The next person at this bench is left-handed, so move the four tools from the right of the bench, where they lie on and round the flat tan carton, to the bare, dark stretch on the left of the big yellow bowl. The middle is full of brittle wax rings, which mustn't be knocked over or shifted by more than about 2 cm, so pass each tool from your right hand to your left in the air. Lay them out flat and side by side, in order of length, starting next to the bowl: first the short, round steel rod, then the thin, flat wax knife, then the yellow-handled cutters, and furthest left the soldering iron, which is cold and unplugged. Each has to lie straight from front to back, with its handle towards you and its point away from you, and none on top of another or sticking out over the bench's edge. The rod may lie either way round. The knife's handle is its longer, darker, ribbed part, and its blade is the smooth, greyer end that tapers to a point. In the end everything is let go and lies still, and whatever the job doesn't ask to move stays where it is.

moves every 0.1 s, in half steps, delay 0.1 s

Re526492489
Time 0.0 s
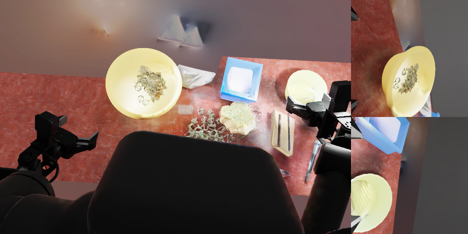C572 R598694332491559580600502509107e568658211 L432696310538559571589497455107e412632191

Re553484477
R501504496e566478473
R499504496e565474477
R499504496e565470479
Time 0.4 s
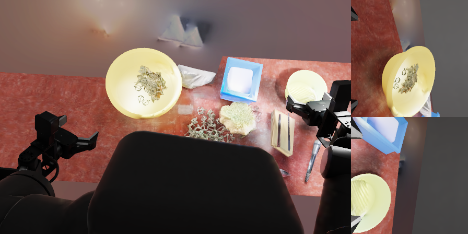C572 R598694332491558581600503509107e576656208 L432696310538559571589497455107e412632191

R501506494e564468483
R505508493e572460484
R507506495e579454487
R505504495e582448490
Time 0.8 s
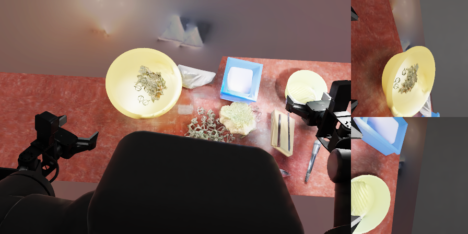C572 R598694332490558581599503510107e587650206 L432696310538559571589497455107e412632191

R505506495e582442494
R505506493e581438498
R505506493e580436503
R505504495e577432509
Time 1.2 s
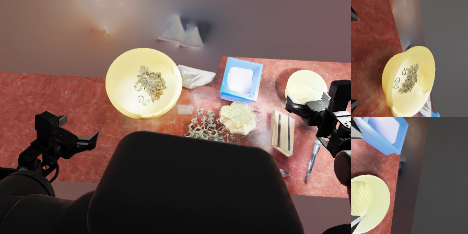C572 R597694332490558581599502511107e599642205 L432696310538559571589497455107e412632191

R507506495e574430516
R509502496e571426521
R511504494e557438519
R513504493
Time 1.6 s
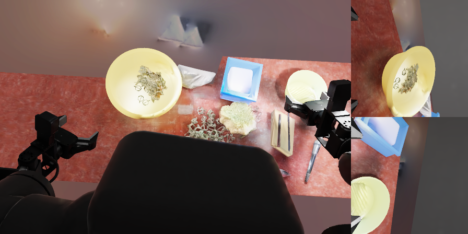C572 R597694332490558581599502511107e609634207 L432696310538559571589497455107e412632191

R513502493
R509500496
R507502496
R504502499
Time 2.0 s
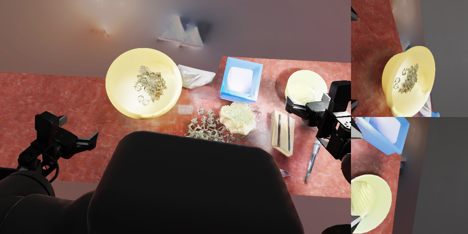C572 R598694332491559580599502510107e612630208 L432696310538559571589497455107e412632191

hold
hold
hold
hold
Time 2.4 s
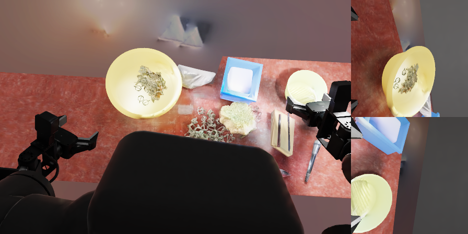C572 R598695332491559580600502509107e613629208 L432696310538559571589497455107e412632191

R496496491488502500474
R490490482476506501474
R479488474463508499460
R468498461453510499470
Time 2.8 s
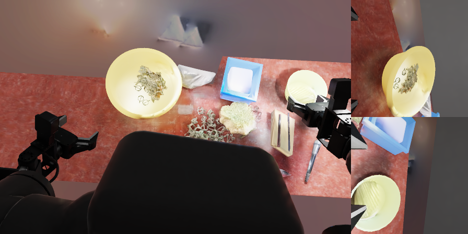C572 R597695328494570571600504505080e614627211 L432696310538559571589497455107e412632191

R466502462449510500460
R464508464449510502468
R467514468449510502480
R469520467447512502493
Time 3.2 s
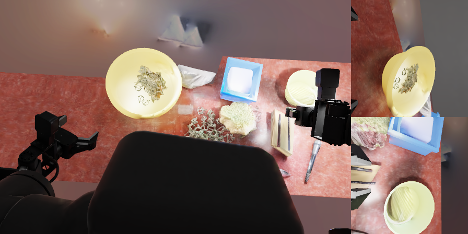C572 R591698317499592539600504494035e613631222 L432696310538559571589497455107e412632191

R475524474453512501500
R480528480459510500500
R487526486469506500500e499482559
R491522496478504500500e508476549
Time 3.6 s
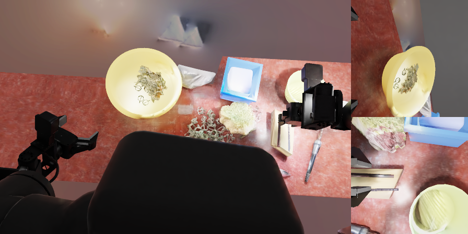C572 R586704311500600507599501485031e608635237 L432696310538559571589497455107e412632191

R504510499487502498500
hold
hold
hold
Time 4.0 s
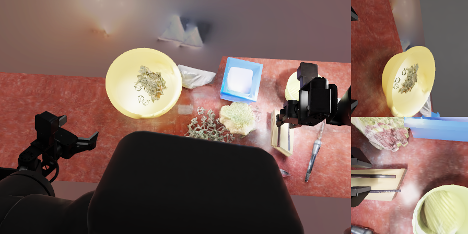C572 R586705310500600500599500484031e609632242 L432696310538559571589497455107e412632191

hold
R498512502
R499526506
R499530506500502500500
R499526506
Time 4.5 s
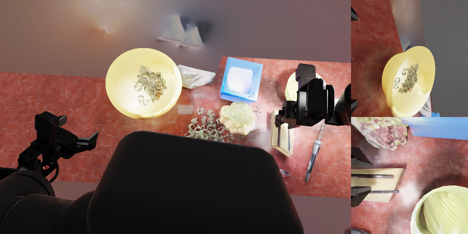C572 R586709311501600500599499484031e608633243 L432696310538559571589497455107e412632191

R499522504e503496506
R498522500e505494505
R504518501
R502516500
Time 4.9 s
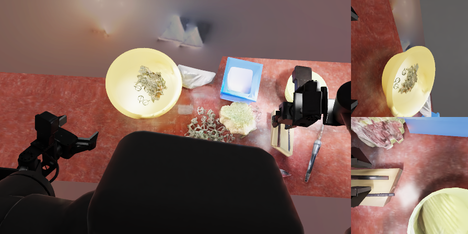C572 R586713312500600500599500483031e607633244 L432696310538559571589497455107e412632191

R498516500
R498518500
R500512498500502502469
R500506498500502502469
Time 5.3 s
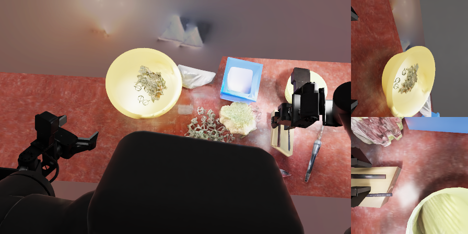C572 R586716312501600500599499484026e606633245 L432696310538559571589497455107e412632191

R497506494500502502479
R496506493498502500493
R496506493498500500493
R497506494498500500493
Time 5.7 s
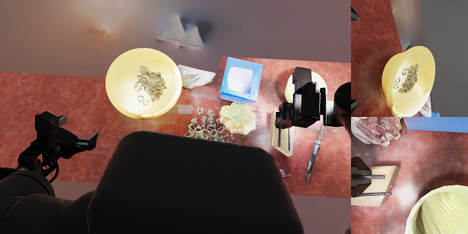C572 R586716312500600501598500482008e607633245 L432696310538559571589497455107e412632191

R497506494
R497504494
R497504494
R497504494
R500500500
hold
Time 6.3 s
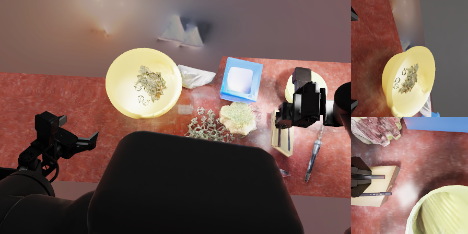C572 R586716312500600500598500482008e607633245 L432696310538559571589497455107e412632191

hold
hold
hold
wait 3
R497476496 L505486495496502493474
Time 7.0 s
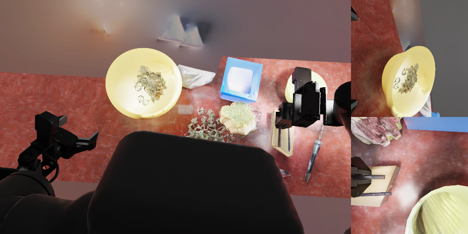C572 R586716312500600500598500482008e607633245 L432696310538559571589497455107e411632191

R497452494 L510472490495504487474
R491422498511496516493 L528462488493508477460e464476503
R483402497519494535493 L550460484490510469469e457476508
R470396494523492546493 L564468485488514468460
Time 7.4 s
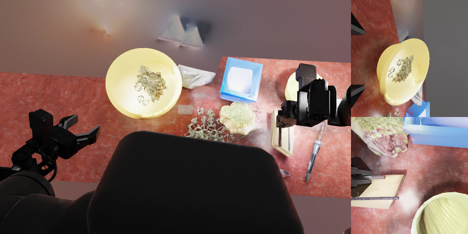C572 R583705311490599503598510485008e610630241 L437690308549556567586482452070e408630191

R454398495525490552493 L575472487487514466466
R434412495525488554493e527470452 L580476492489514463478
R422424497526490552493e518482456 L586478491489514463491
R407442496526488552493 L584486494487512464500e488522533
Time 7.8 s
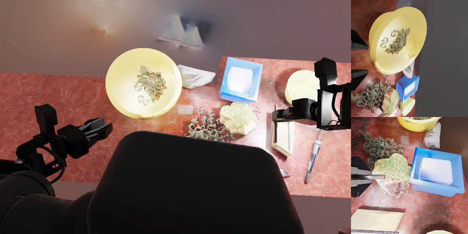C572 R570685310452586517587549497008e616625231 L452685305569546556573457447031e405631195

R398456498525488554493 L584488494486514462500e489526537
R390468501523488557493 L582492494486514462500
R389476505523490557493e464550481 L585490496486512462500
R387482506525490556493e457550488 L585490498486512462500
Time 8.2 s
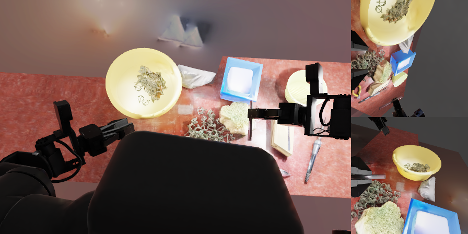C572 R549677310421556525560578515008e612632225 L469682303584530545553434446030e405637201

R386490502525488554493 L585492498486514462500
R383494505523488557493 L586494500488514462500
R385500508523488557493 L586494501488512462500
R400502509520488549493 L578494501488512468500e519534545
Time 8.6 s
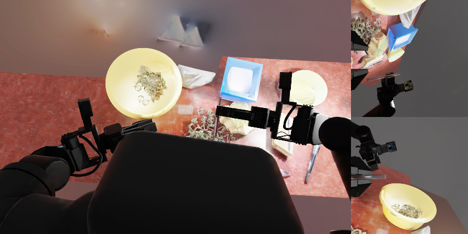C572 R525675312404515524523591535008e601643225 L486680303593510535528418449030e410645209

R413498513516490542493 L567496501488510472500e511528545
R442496514512494530493 L545498503494508481500
R459498510508496521493 L533500502495506487500
R483498509506500509493 L517498503498502492500
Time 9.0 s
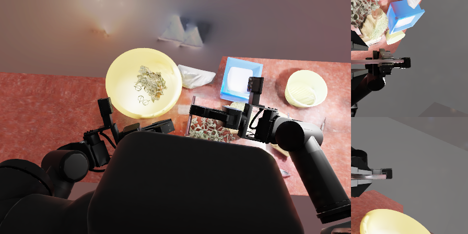C572 R510676313403486518495589545008e589651231 L497680303596495529510412454030e413651216

R495496507 L508500498
R505496505
R505496503
R505496503
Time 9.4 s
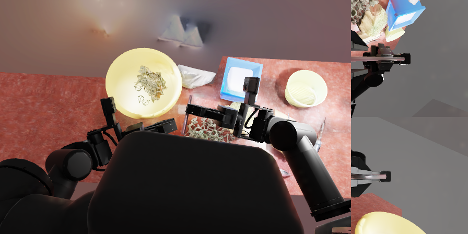C572 R508676313403483517493589546008e587652232 L499679303596493529507412454030e414651217

R505496503
R502496502
hold
hold
hold
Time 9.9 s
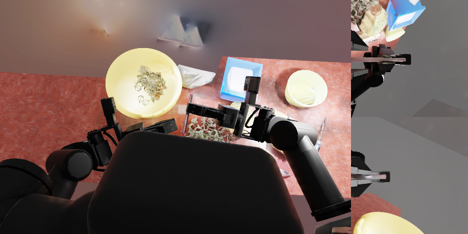C572 R508675314403483517493588546008e587652232 L499680303596493529507412454030e415652217

hold
L513498504
L524498510
L533496512
L535496511e501508524
L526496509e492504522
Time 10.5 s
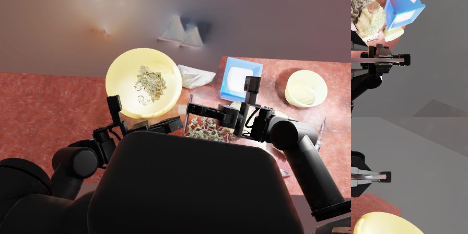C572 R508675314403483517493588546008e587652232 L504679305595493529507412454030e417653218

L517498505
L507498503500502500470
L502498502500502500470
L500500500500500500481
